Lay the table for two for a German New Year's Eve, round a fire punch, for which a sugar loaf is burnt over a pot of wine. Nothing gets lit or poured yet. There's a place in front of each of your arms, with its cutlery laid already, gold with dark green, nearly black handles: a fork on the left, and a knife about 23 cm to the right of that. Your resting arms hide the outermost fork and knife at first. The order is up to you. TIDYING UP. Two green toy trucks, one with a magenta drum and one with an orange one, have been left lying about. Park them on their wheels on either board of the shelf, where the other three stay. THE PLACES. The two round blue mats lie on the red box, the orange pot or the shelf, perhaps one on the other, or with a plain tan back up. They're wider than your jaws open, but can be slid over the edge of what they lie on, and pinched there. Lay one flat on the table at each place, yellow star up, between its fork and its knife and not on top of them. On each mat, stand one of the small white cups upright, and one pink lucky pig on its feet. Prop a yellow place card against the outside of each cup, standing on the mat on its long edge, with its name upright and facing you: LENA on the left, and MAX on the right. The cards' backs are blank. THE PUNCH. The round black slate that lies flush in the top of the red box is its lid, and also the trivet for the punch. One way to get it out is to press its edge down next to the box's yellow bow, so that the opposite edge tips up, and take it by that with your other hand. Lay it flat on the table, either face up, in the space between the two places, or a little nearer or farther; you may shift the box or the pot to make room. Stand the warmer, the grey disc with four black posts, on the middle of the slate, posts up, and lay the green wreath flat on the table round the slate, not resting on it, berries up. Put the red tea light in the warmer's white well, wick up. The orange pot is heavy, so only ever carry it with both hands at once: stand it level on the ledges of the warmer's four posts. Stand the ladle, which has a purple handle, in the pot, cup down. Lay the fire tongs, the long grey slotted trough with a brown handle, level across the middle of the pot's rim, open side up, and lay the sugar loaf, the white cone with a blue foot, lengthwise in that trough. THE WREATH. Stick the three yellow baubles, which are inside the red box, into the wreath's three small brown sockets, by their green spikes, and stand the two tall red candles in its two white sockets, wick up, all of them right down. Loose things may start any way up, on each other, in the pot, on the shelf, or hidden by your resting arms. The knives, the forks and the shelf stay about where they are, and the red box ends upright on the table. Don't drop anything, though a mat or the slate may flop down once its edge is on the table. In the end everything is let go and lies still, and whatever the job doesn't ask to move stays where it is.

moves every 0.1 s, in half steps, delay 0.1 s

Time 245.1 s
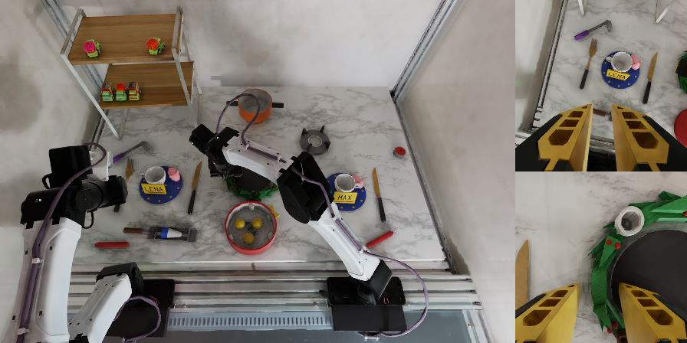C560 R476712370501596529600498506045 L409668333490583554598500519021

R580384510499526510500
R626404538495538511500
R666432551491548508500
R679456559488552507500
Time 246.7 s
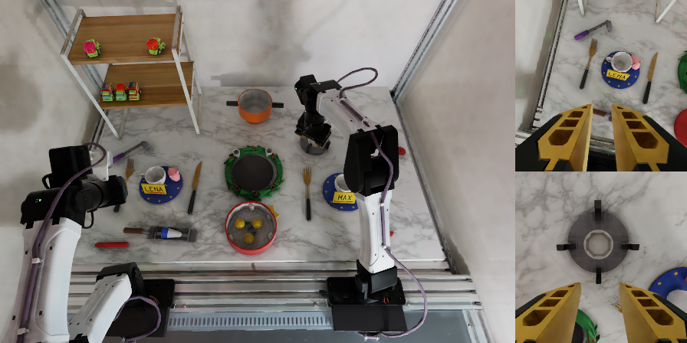C560 R546699393513598515582497443045 L409668333490583554598500519021

R485484494500500508500
R485484494500500506500
R489484495500500506500
R491484495
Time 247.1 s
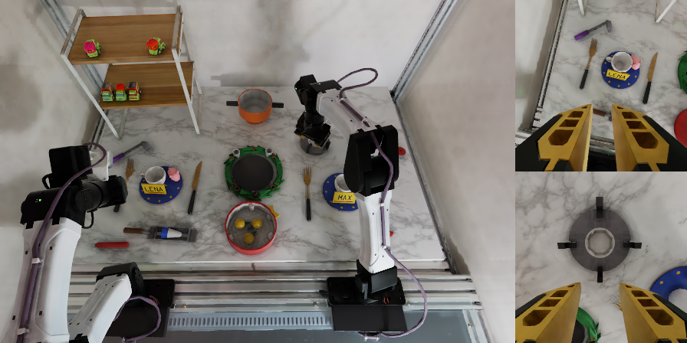C560 R545699393512598514582499442045 L409668333490583554598500519021

R493484496
R497484497
R499484498
R501484498
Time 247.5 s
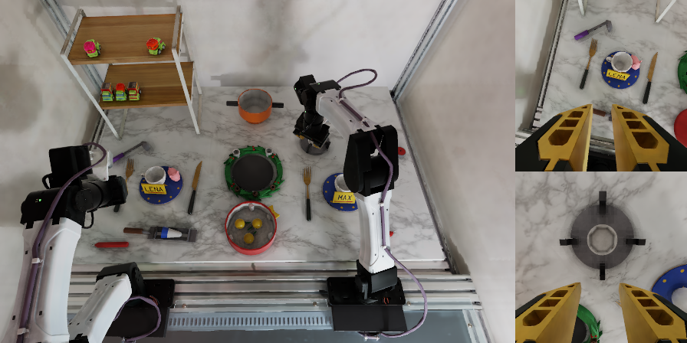C560 R544699392510599513582500443045 L409668333490583554598500519021

R502486501
R502488501
R501492502
R501498502
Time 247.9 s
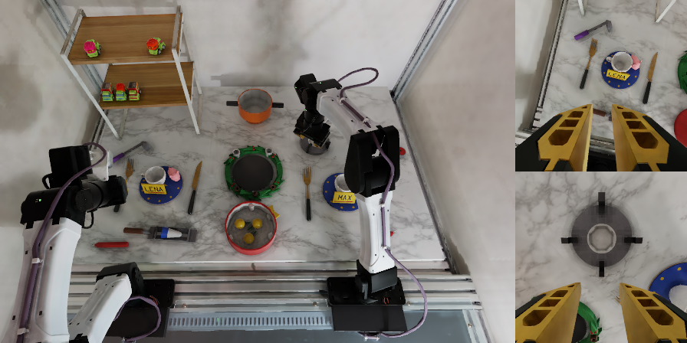C560 R544698392510599514582500443045 L409668333490583554598500519021

hold
hold
R502516507502500499494
R506532510504500499494
R507548510502500499488
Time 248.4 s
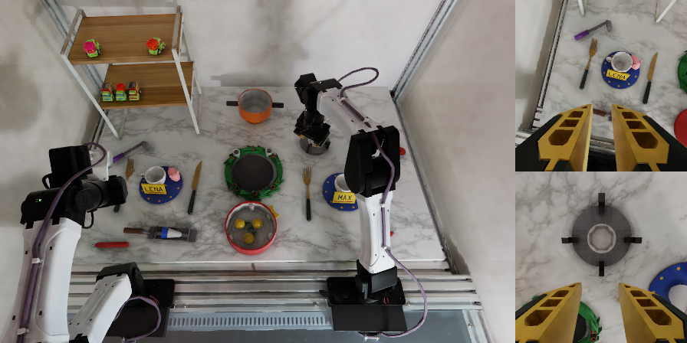C560 R544698392510599514582500443041 L409668333490583554598500519021

R512562510501502498489
R511562512502500499493
R511564513
R512564510
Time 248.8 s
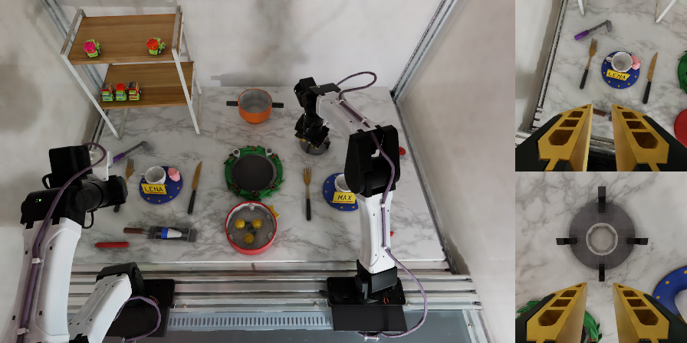C560 R544702392510598515582501443029 L409668333490583554598500519021

R509558511
R510554507
R511548505
R512546501
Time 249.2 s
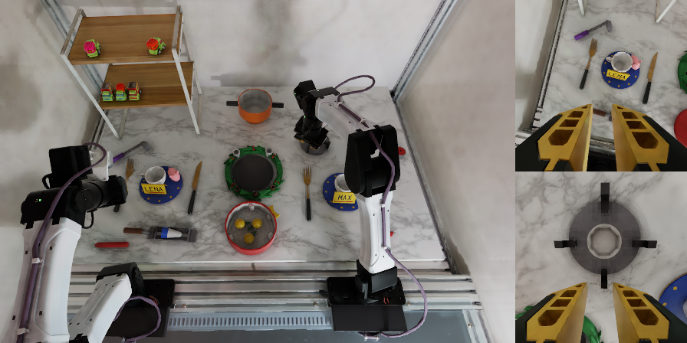C560 R543704393509598517582502443029 L409668333490583554598500519021

R513546499495500496500
R513546499495500496500
R513546499493500496500
R511544499493500496500
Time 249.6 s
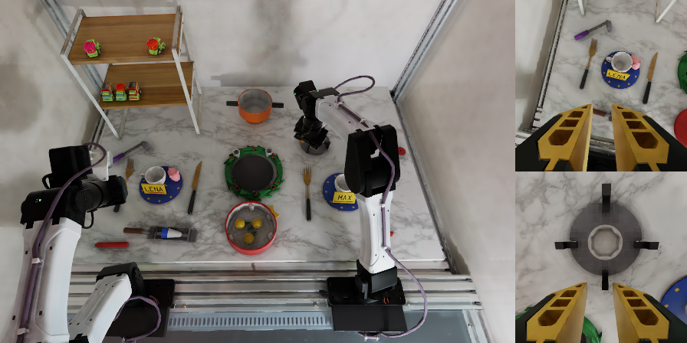C560 R544705393509598517582503442029 L409668333490583554598500519021

R511538499495500496500
R507524498
R502508499
hold
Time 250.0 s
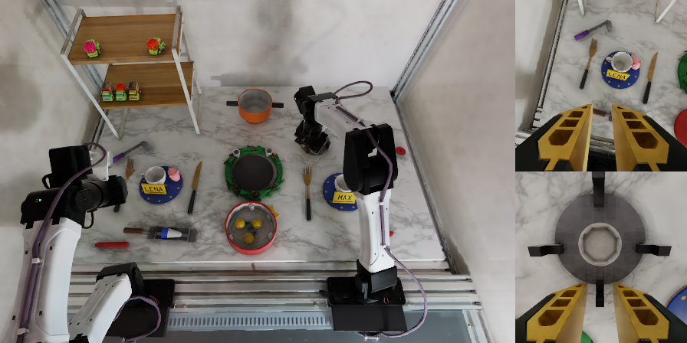C560 R545710393510598514582500442029 L409668333490583554598500519021

hold
hold
hold
R500498500500500500494
R500498500500500500494
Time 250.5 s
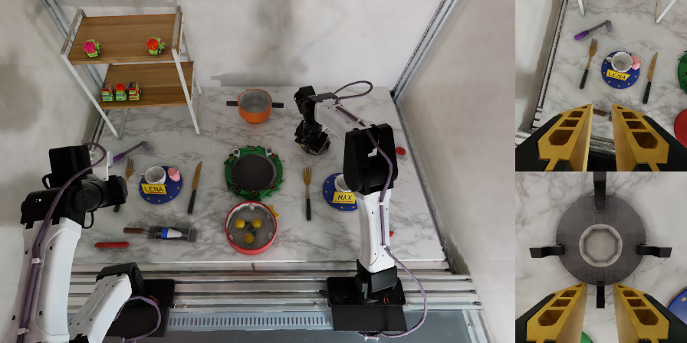C560 R545710393510598515582500442028 L409668333490583554598500519021

R500498500500500500488
R500498500500500500488
R500498500500500500489
R499498502500500500492
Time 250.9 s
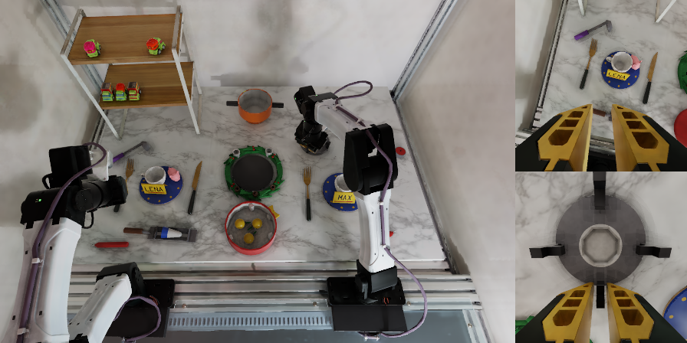C560 R545710393510598515582500442012 L409668333490583554598500519021

R499498502500500500494
R499498502500500500495
R499498502500500500495
R499498502500500500495
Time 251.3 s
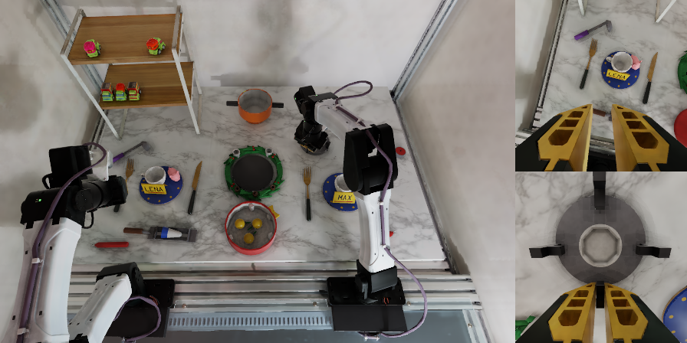C560 R545710393510598515582500442008 L409668333490583554598500519021

R499498502500500500504
R500498500
R501476498
R501452496498500499500
R501452498
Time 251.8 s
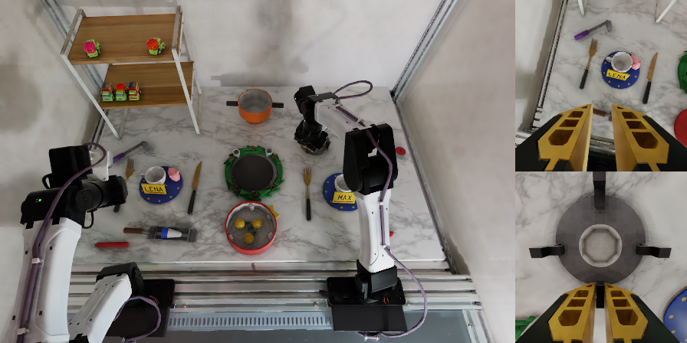C560 R545709393510598515582500442008 L409668333490583554598500519021

R500460500500500500500
R502478492
R503488488
R502488492
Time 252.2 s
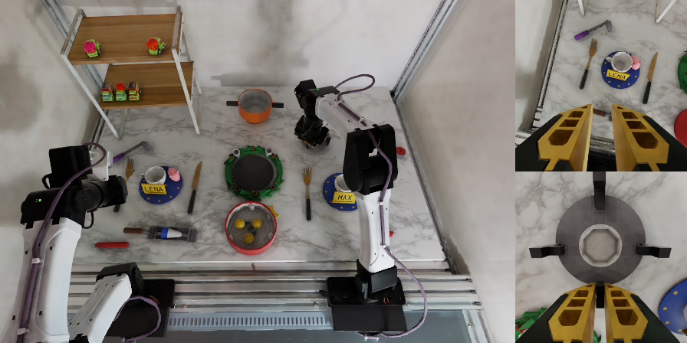C560 R544705394510598515582501442008 L409668333490583554598500519021

R502488494
R502488494
R501488496
R501488496
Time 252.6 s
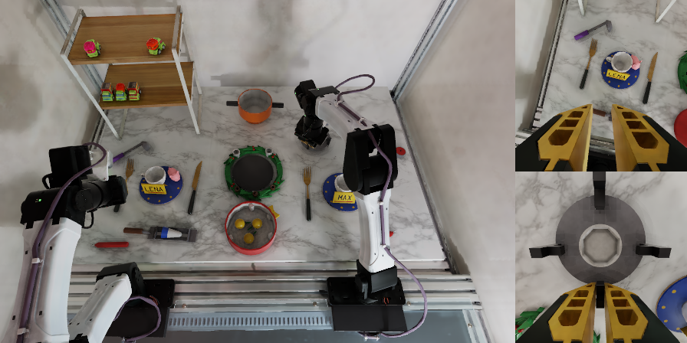C560 R545705394510598514582500442008 L409668333490583554598500519021

R501488498
R500488500
R499488502
R499488502
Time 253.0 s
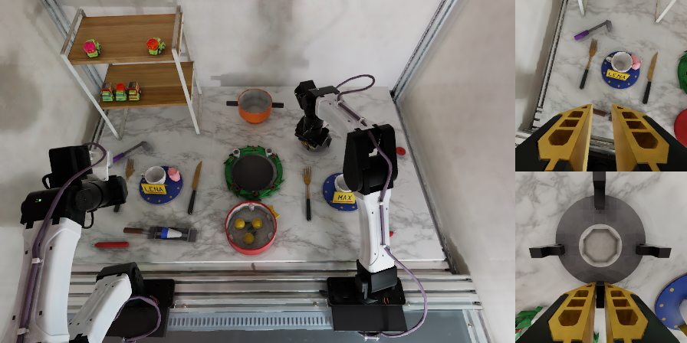C560 R545705393510599513582499442008 L409668333490583554598500519021

R499488504
R499490502
R499490502
R499492502
R499492502
R499492502
R499492502
R499492502
R499492502
R499494502
R499494502
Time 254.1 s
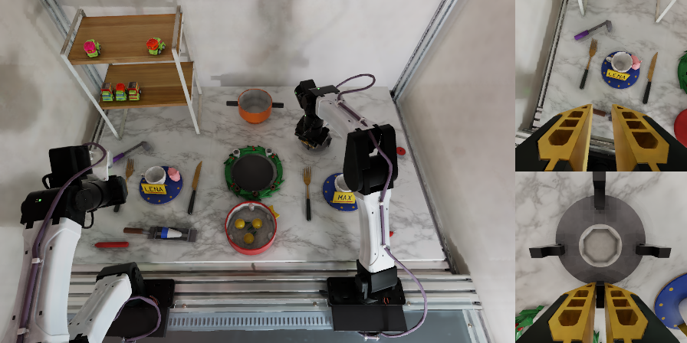C560 R545704393510599514582499442008 L409668333490583554598500519021

hold
hold
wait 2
R472474475499476502500
R444448449498450501500
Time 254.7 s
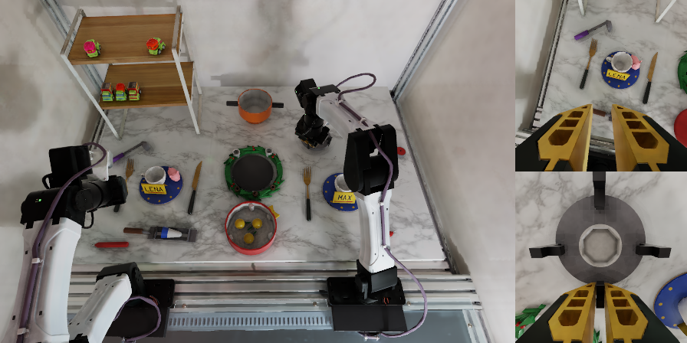C560 R545703394510598515582500443008 L409668333490583554598500519021

R412436421498422501500
R381442400494400500500
R363478388490384499500
R360512385488378499500
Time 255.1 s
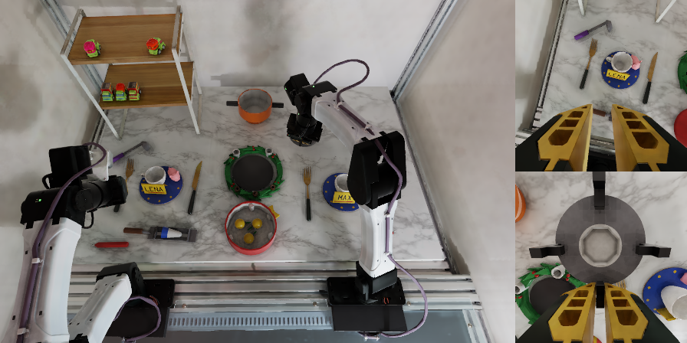C560 R529688383503597523598501483008 L409668333490583554598500519021

R366550387488380497500
R367568396492382500500
R388576427497406503500
R407576453500428508500
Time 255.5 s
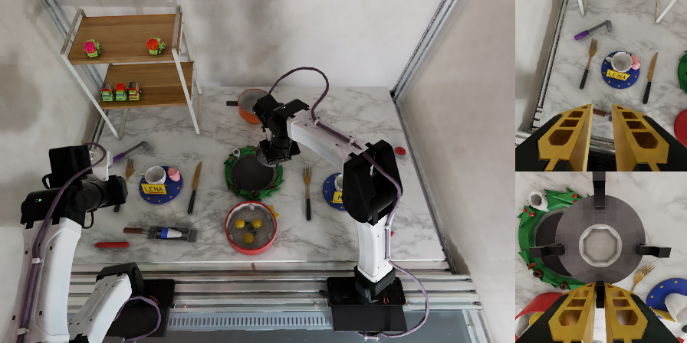C560 R513693366498599516594497534008 L409668333490583554598500519021

R441570479502458509500
R465570490500476508500
R480560496498488508500
R482548497496492507500
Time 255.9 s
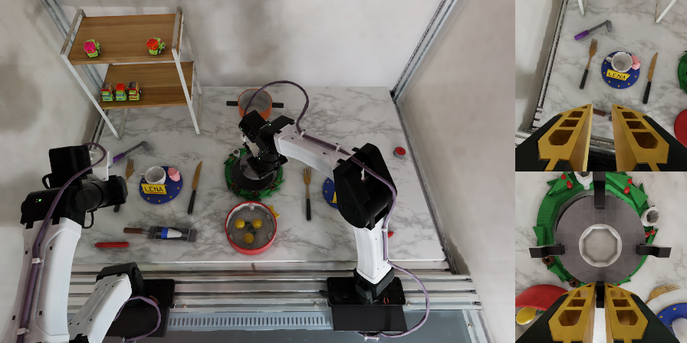C560 R506699362493598516584497554008 L409668333490583554598500519021

R482540497494494507500
R485538496494496507500
R487538494494498507500
R485538494495498505500
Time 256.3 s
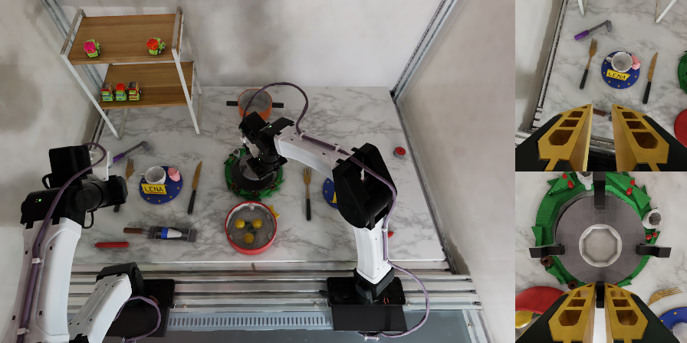C560 R505700362492598517583497555008 L409668333490583554598500519021

R489536495493498504500
R493530496493498502500
R497526495
R500516494
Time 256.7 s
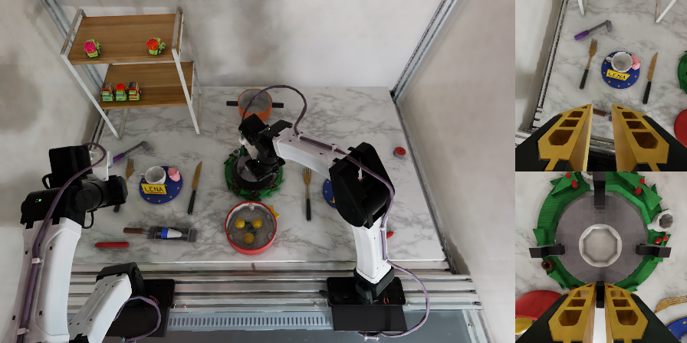C560 R504703362490598515583500556008 L409668333490583554598500519021

R501506496
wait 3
R501512502
R501524502502500501500
R502528501
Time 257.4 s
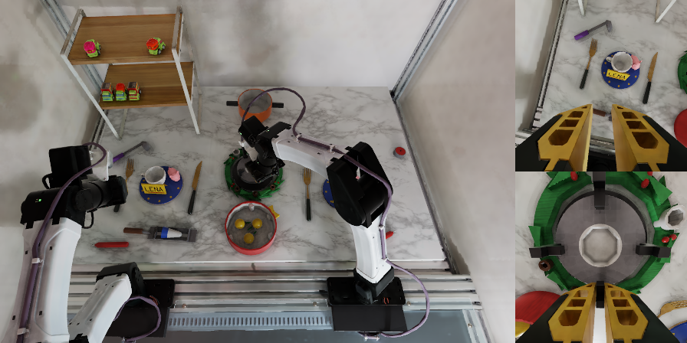C560 R504705362490598514583500556008 L409668333490583554598500519021

R502526499
R499512504
R496504505
hold
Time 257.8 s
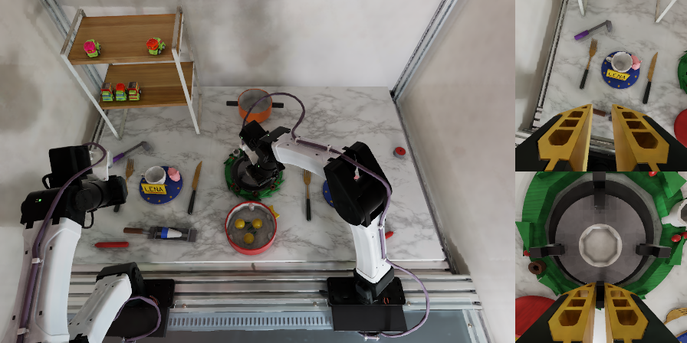C560 R504708361490598514582500557008 L409668333490583554598500519021

hold
hold
R502502501499500498540
R502502499499500498540
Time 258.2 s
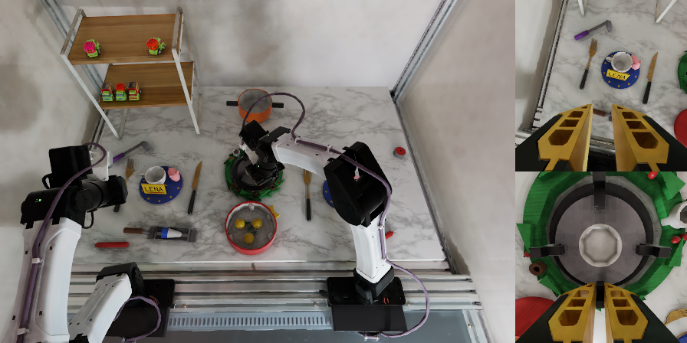C560 R504708361489598515582500557016 L409668333490583554598500519021

R505466495500500500532
R506430493502500501509
R526408497502506501505
R541386501503512503500
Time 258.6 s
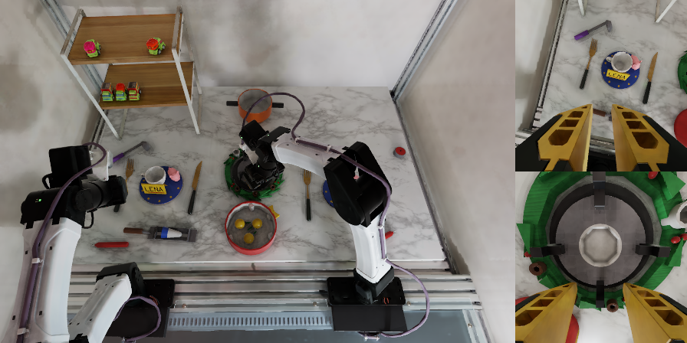C560 R504708361490598514582500557055 L409668333490583554598500519021

R580398512503528503500
R610424521501542502500
R644458526499552498500
R667488520495556495500
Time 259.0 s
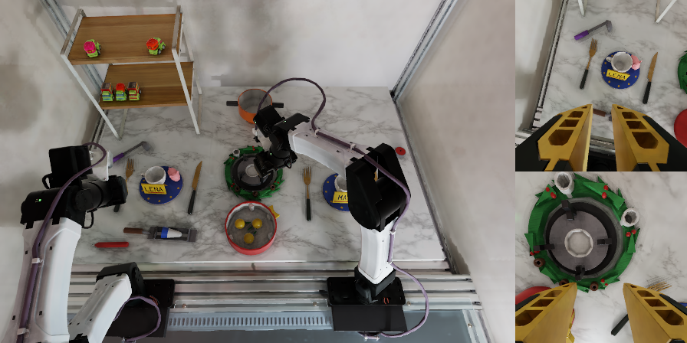C560 R514697366489598519589501546055 L409668333490583554598500519021

R674496518493558494500
R671488522497558495500
R665476528503558497500
R662470529503558497500
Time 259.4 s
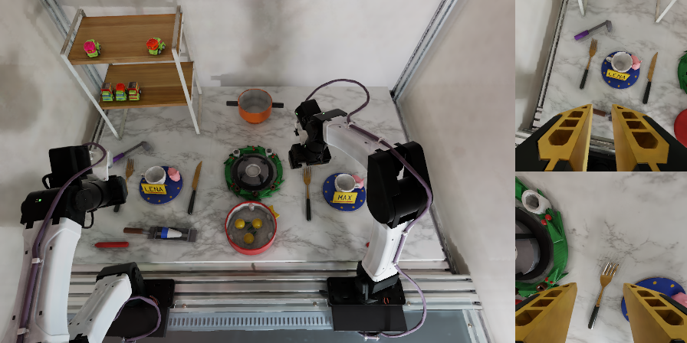C560 R545700372497599515599501513055 L409668333490583554598500519021

R662470529503558497500
R664470530503558497500
R662468536503560497500
R661470540501560496500
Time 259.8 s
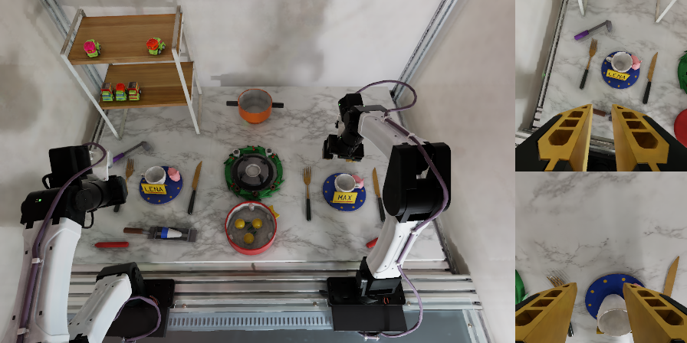C560 R568699377501598517599502486055 L409668333490583554598500519021

R660484535497560497500
R661494525492560498500
R657494520490560499500
R655488519490560499500
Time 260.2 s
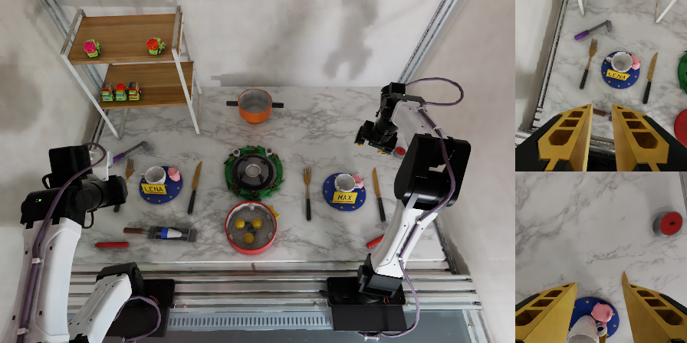C560 R595697386506598519590503457055 L409668333490583554598500519021

R627486513490550497500
R599490503490542499500
R569500493490532499500
R554508493490526499500
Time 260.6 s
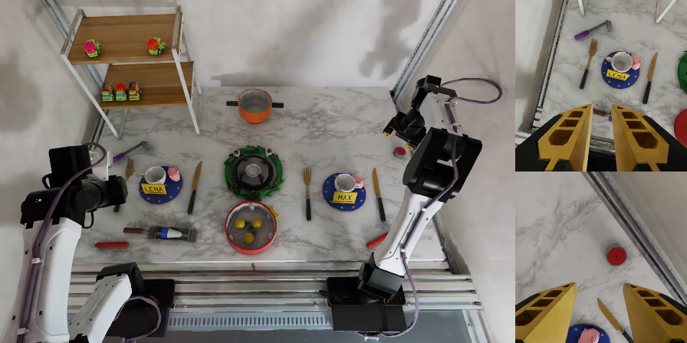C560 R617696392511598519576504436055 L409668333490583554598500519021

R536518491490520499500
R526526491490516499500
R516518486490512499500
R515504485492510498500
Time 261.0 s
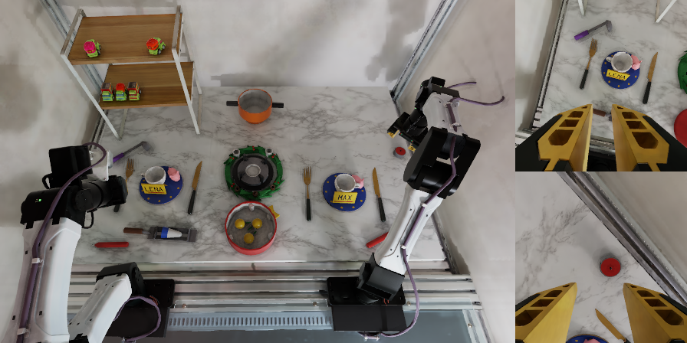C560 R621701394511598516572503431055 L409668333490583554598500519021

R513494489495508496500
R511488491497508497500
R511488491497506497500
R511488491495506496500
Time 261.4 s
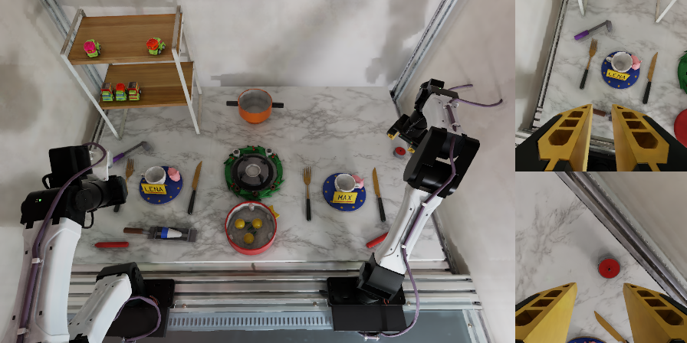C560 R622702393511598515572503430055 L409668333490583554598500519021

R509490490495506496500
R505496489494504498500
R501506488494502500500
R498506491
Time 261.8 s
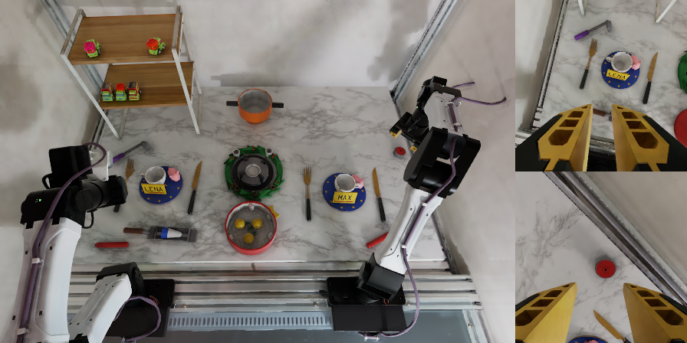C560 R623700393513598514570501429055 L409668333490583554598500519021

R499504496
hold
hold
hold
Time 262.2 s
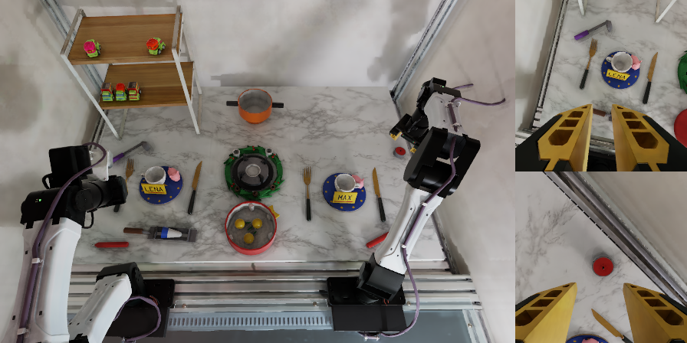C560 R623701392513598512570500428055 L409668333490583554598500519021

R503516505502500499500
R509530507
R510548507
R510566503
R510566503
R508556509
R509540513
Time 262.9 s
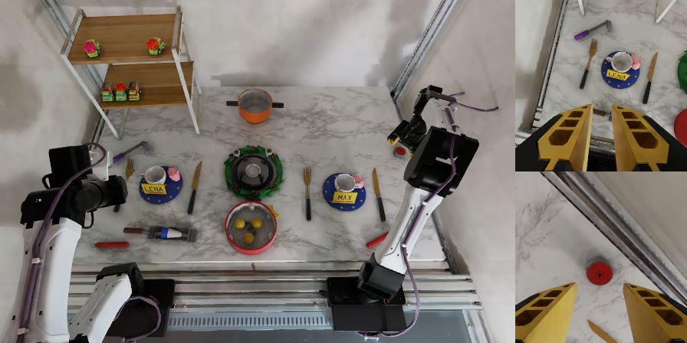C560 R624708391512599510569499428055 L409668333490583554598500519021

R506532514506498500500
R506524510
R503520505
R501516504
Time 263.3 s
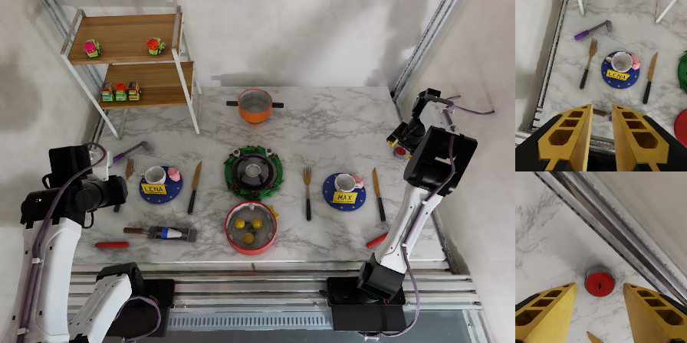C560 R625711392513599511569499427055 L409668333490583554598500519021

R498514506
R496514505
R496514505
R497512503
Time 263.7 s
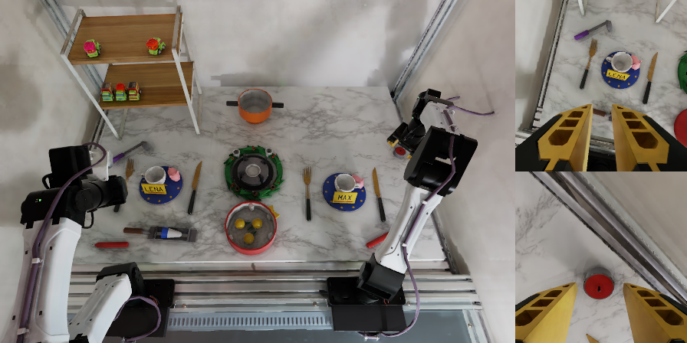C560 R625712392513598511568499427055 L409668333490583554598500519021

R497508503
R497504503
R497502503
hold
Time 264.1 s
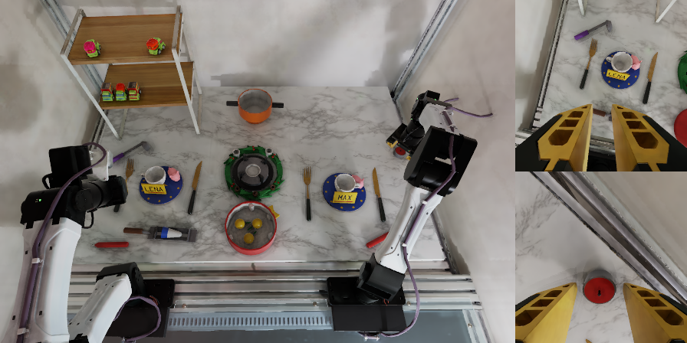C560 R625713392513598512569500428055 L409668333490583554598500519021

hold
hold
hold
hold
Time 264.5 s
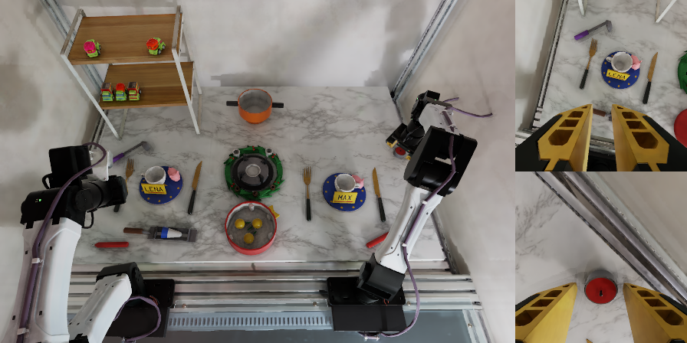C560 R625713393512598513569501428055 L409668333490583554598500519021

R499500498498500499494
R499500498498500499494
R501500498498500499488
R499500498498500499488
R501500498498500499488
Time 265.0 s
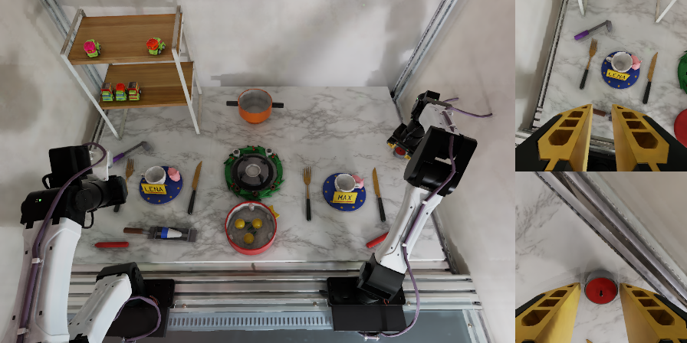C560 R625713393512598513569501428040 L409668333490583554598500519021

R500498500500500500488
R500496500500500500488
R500496500501500498494
R501496502501500498494
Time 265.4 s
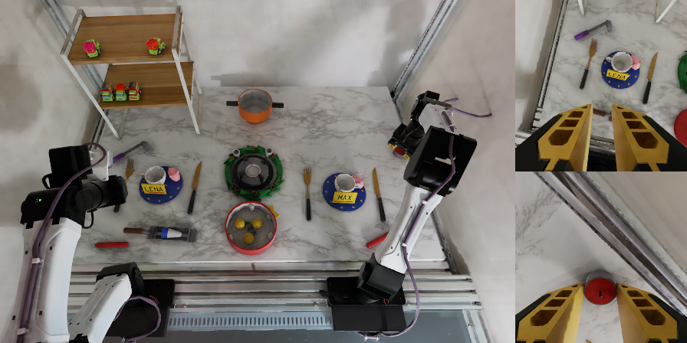C560 R625713393512598513569501428037 L409668333490583554598500519021

R500496500501500498494
R501498498500500500504
R501474496
R499452496498500499500
R500450500
R501452502502500499500
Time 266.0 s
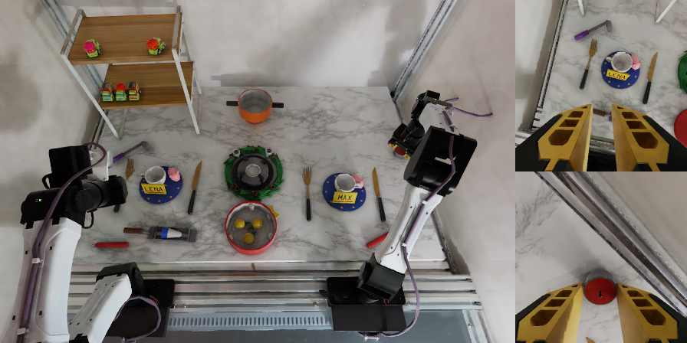C560 R625711393512599512569500428037 L409668333490583554598500519021

R502468501
R499478496
R499478496
R499478498
